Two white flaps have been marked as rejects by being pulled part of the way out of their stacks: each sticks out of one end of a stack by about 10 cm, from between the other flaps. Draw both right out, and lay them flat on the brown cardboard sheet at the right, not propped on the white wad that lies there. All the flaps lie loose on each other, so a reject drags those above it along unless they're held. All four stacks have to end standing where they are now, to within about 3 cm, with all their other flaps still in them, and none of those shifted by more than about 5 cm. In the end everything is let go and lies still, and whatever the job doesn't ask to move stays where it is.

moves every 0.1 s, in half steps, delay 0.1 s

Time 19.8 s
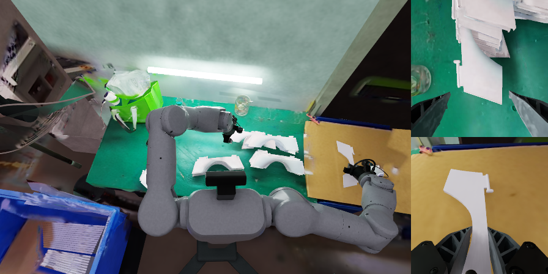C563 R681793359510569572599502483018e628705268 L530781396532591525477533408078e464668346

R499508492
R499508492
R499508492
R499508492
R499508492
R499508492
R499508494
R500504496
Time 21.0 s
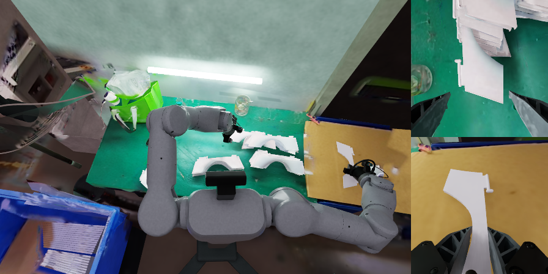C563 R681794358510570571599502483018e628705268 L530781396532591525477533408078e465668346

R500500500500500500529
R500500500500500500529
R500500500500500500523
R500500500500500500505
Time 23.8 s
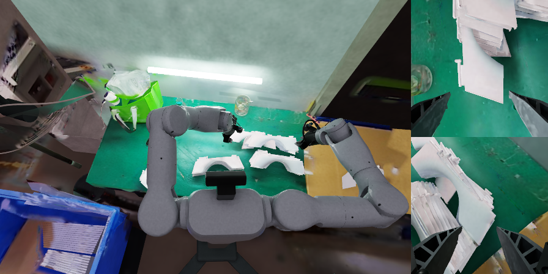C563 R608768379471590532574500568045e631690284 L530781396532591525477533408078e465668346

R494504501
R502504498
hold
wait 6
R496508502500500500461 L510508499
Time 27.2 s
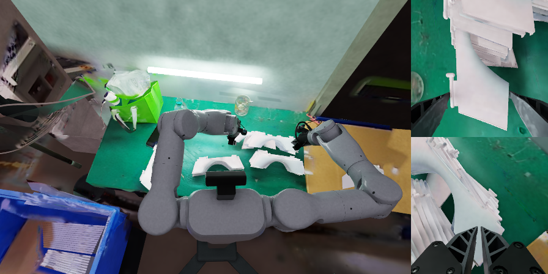C563 R605778382471591530573500569004e630690291 L536789397532591525479533408078e473674347

R500506502
R500506502
R500506500
R500506500
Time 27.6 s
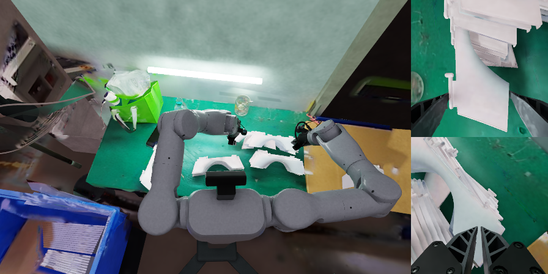C563 R605779383471591530573500569004e630690292 L536789397532591525479533408078e473674347

R500506500
R500506500e501500492
R500506500e501500490
R498508498e501498490
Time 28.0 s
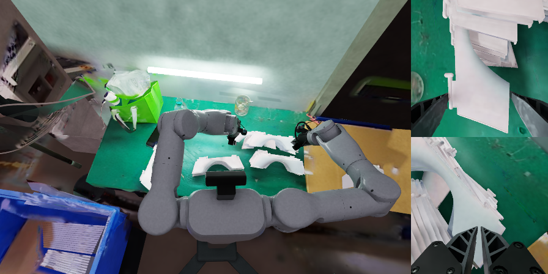C563 R605780383471591531573500569004e630690293 L536789397532591525479533408078e473674347

R498508498e503496490
R498508496e503494488
R498506496e503494488
R498506496e503494486
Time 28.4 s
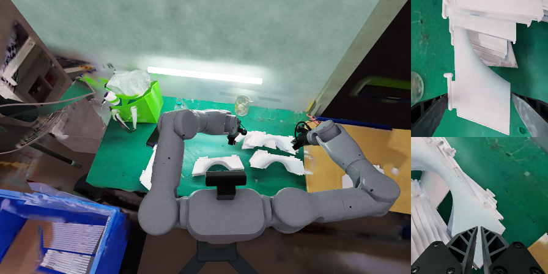C563 R605780384471591531573500569004e630690293 L536789397532591525479533408078e473674347

R498506496e503494486
R498504496 L500500500500500500479
R497504494 L500500500500500500479
R497504494 L500500500500500500484
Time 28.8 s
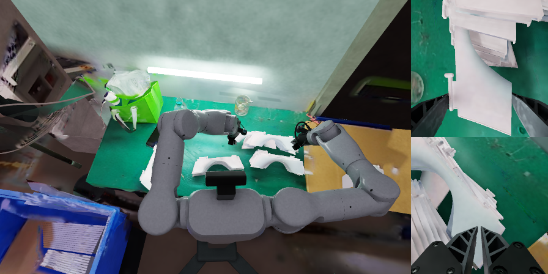C563 R605780384471591531573500569004e630691293 L536789397532591525479533408075e473674347

R498504496 L500500500500500500484
R498504496 L500500500500500500484
R498506496 L486500503494500501490
R498506496 L470498505488500503490
R498504496 L437496516484500503490
R497504494 L414494522484500503490
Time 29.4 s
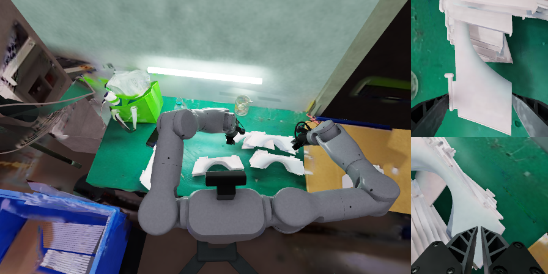C563 R605780384471591531573500569004e630691293 L532789396531593519477526406075e471674347

R497504494 L401492532492496503490e464486499
R500504496 L403494531e462482498
R500506496 L398496528
R500506496 L398496524
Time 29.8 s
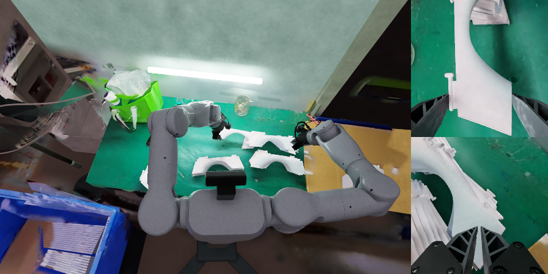C563 R605780384471591531573500569004e630691293 L514788401529595514477521405075e464672347

R500506496 L406494523
R499506494 L418492520
R499506494 L445492515
R499506494 L465490513
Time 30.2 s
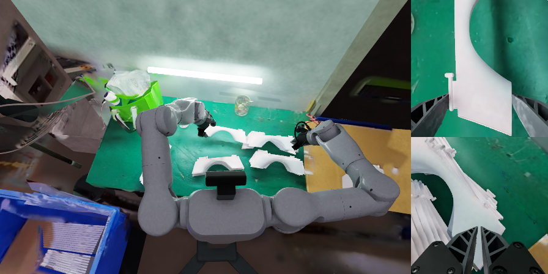C563 R605780384471591531573500569003e630691293 L496787405529595513478520405075e455670346

R502506496 L485494507
R502506496 L493496507
R502506496 L498498504
R501506494
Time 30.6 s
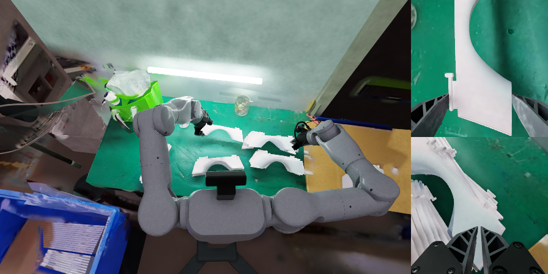C563 R605780384471590531573500569003e630691293 L493786406529595514478521405075e454670346

R501506494
R501506494
R501506494
R501506494
R501506494
R502506496
R502492496500500500540 L500488500498502500490
R501476494500500500540 L500474500
R476456500502494502529 L502442504494504503490
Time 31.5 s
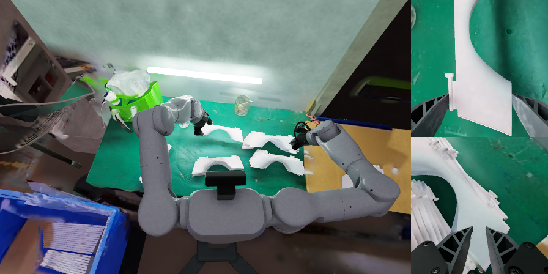C563 R604779383470591530572501569026e630690293 L493785406529595513477520405075e453669346

R445442509505488506510 L502422498488506503490
R405448513507484509500 L511426491492506503490
R381460515509482509500 L517442472492508505490
R363468513509476513500 L523468450490508505490
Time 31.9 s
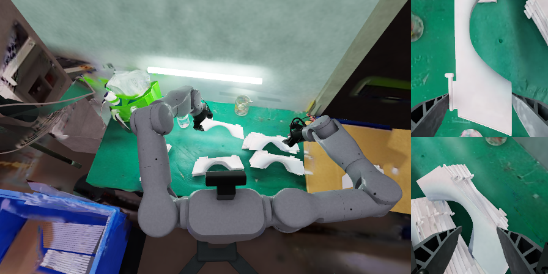C563 R591771385464588530567502574045e630690293 L494772403527596504473512404075e454662343

R362470511509472515500 L527484447492506503490
R364472511509472515500 L520492456494504503490
R362474511509474513500 L513490473496502500490
R362474511509474513500 L507494489
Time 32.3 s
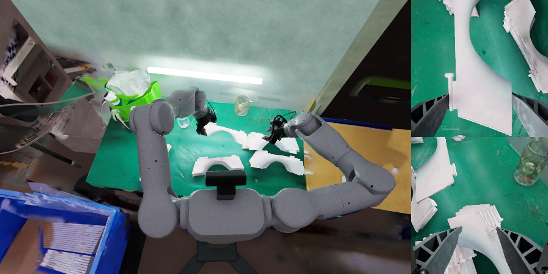C563 R564765387450582529553502585045e628690301 L497768395525597499470506405075e455657341

R360472509509472515500 L504498496
R366474509507474513500
R374476508507476513500
R396482508507480509500
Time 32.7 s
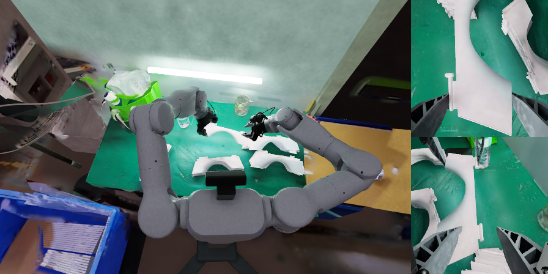C563 R537759389437574523537502593045e623691314 L498768394525597498469506405075e455656341

R416490506505486506500
R442508507502492504500
R460524506
R474536504
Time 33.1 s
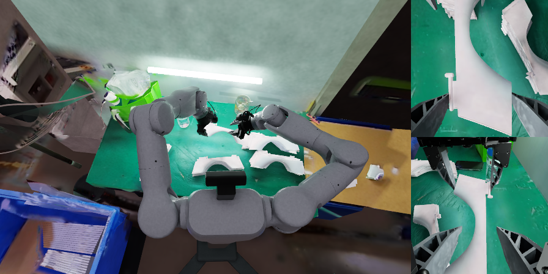C563 R522759391432571520529500596045e617693323 L498768394525597498469506405075e455656341

R478538502
R484534502
R488528501
R494514501
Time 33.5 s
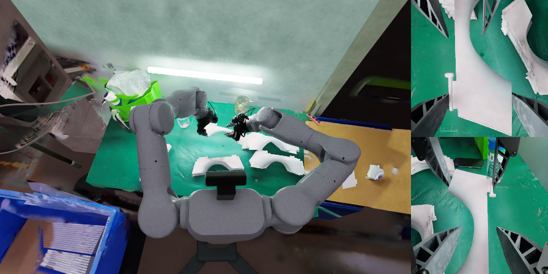C563 R518766392432571520529500596045e614695326 L498768394525597498469506405075e455656341

R500506500
hold
hold
R502496502500500500460
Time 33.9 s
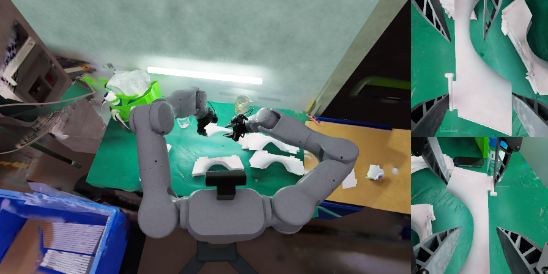C563 R518767392432571520528500596045e613696327 L498768394525597498469506405075e455656341

R502490504500500500460
R502490504502500500469
R500492504502500500482
R498494502500500500483
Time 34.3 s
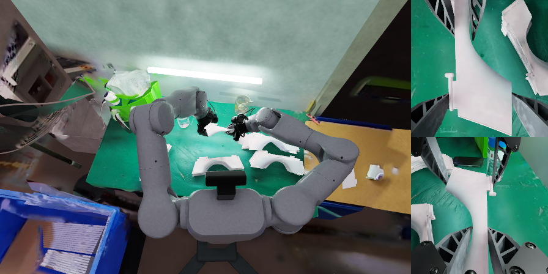C563 R518766392432571520529501596018e613696327 L498768393525597498470506405075e455656341

R498494502500500500483
R498494502
R498494502
R498494502
R498494502
R498494502
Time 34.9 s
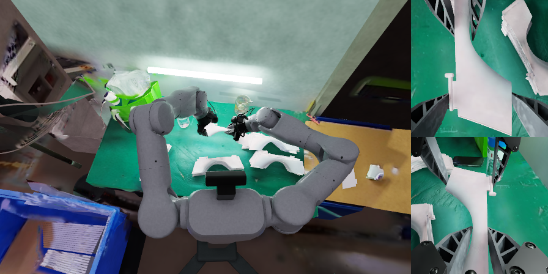C563 R518766392433571520529501596018e613696327 L498768394525597498470506405075e455656341

R498494500
R498496500 L498502500500500502514
R498496500 L498502498500500502505
hold
R502504496
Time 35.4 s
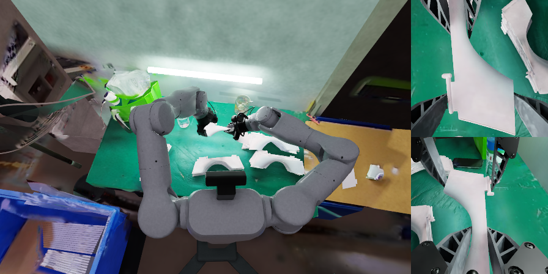C563 R518765393432571520529500596017e613695327 L498768394524597498469506405078e455656341

R502504496
R502504498
R502504498 L496486502
R502504498 L488476505
R518504494500504500490 L465454509
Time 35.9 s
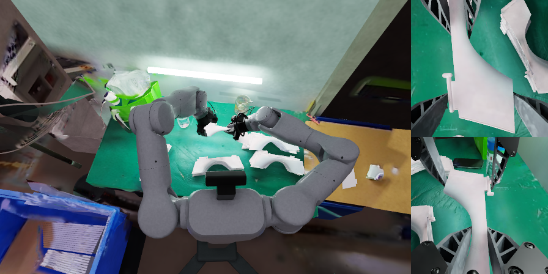C563 R518765393432571520529500596017e614695326 L497767393524597498469506405078e455655340

R531504491500508500490 L447438509
R567506482498518500490 L440440508
R596504473498526500490 L444452501
R623506466498534498490 L460470498
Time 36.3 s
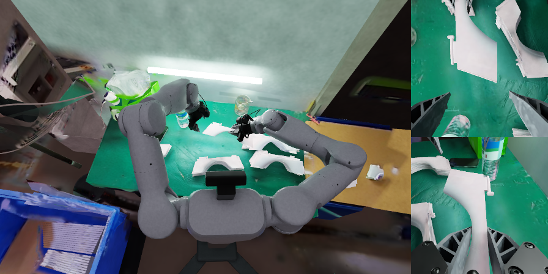C563 R526764391433570526536500593017e619695319 L487756395524597498469506405078e450650336

R635504463498538498490 L474482500
R641504461496538498490 L490492499
R641504463496538500490 L496498498
R639504463498538500490
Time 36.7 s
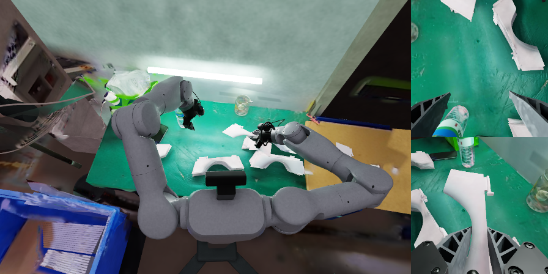C563 R552764384442570541558501581017e629692297 L483753395524597498469506405078e447648334

R639504461498538498490
R639504461498538498490
R639502463498538500490
R639504461498538500490
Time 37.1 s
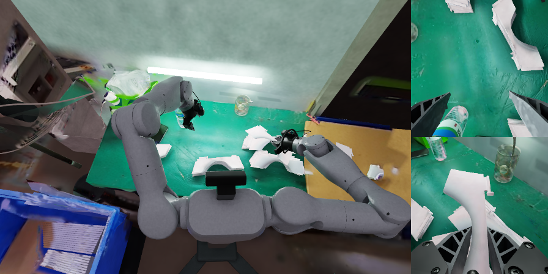C563 R578763377454571554577501564017e631688275 L483753394524597498469506405078e446648334

R639504461498540500490
R641506459498540500490
R641506459498538498490
R641508459496538498490
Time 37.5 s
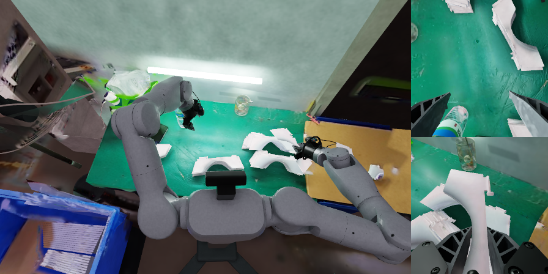C563 R605763371469571564591502542017e628685259 L483753394525597498469506405078e446648334

R639510461498540500490
R635526461498542500490
R631540460498544498490
R609568466498540500490
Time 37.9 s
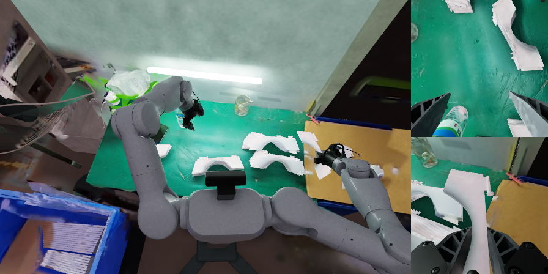C563 R632766364488571569599503515017e626685252 L483753394525597498469506405078e446648334

R588592472498536500490
R558596478496532500490
R537586486496528500490
R521568492496516500490
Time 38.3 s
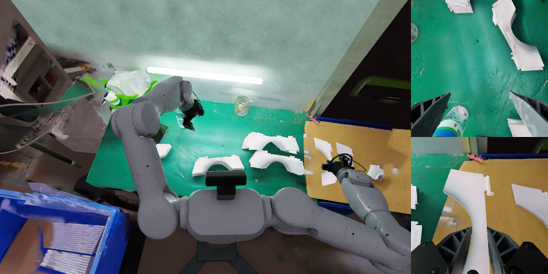C563 R649783359506571570599503488017e627687255 L483753394525597498469506405078e446648334

R516554495498506500490
R510540497
R504532496
R500518498
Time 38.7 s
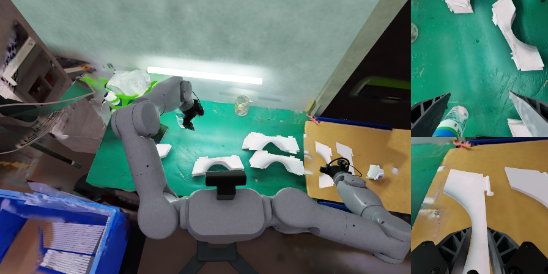C563 R652792358510572569598503483017e629689262 L483753394525597498469506405078e446648334

R502508498
R502504498
R502504498
R500502496
R502502496
R502502496
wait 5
R500502498498500500530
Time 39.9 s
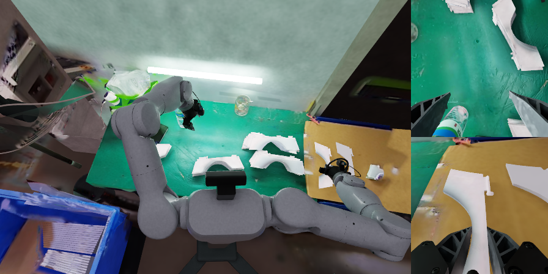C563 R652793358510572569598503483017e629690263 L483753394525597498469506405078e446648334

R500502498498500500530
R500500500500500498523
R500500502500500498505
hold
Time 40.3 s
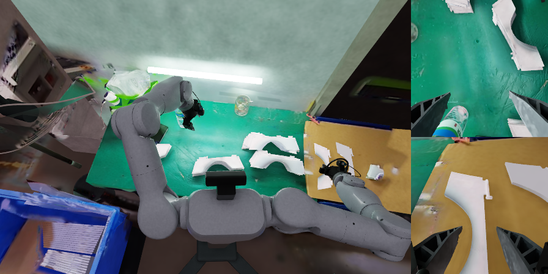C563 R652794357510572568598502483045e629690263 L483753394525597498469506405078e446648334

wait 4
R498486496
R499474492
R500446474
R496424462
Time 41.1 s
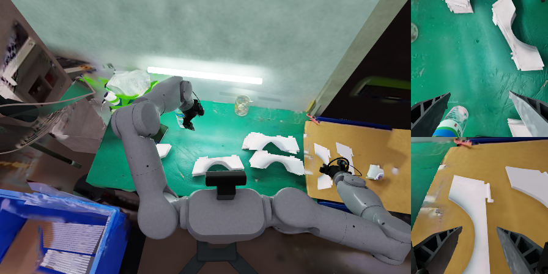C563 R651790357510573568599502483045e628689259 L483753394525597498469506405078e446648334

R500422456
R502434456
R503456466
R502472478
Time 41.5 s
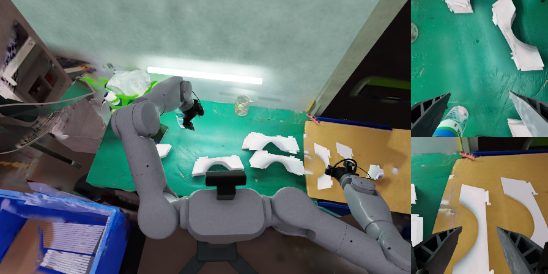C563 R650776349510572568599502483045e623684246 L483753394525597498469506405078e446648334

R501488488
R501496494
hold
hold
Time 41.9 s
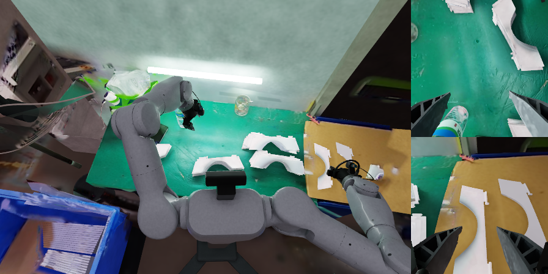C563 R650774347510572568598502483045e621683243 L483753394525597498469506405078e446648334

hold
hold
hold
hold
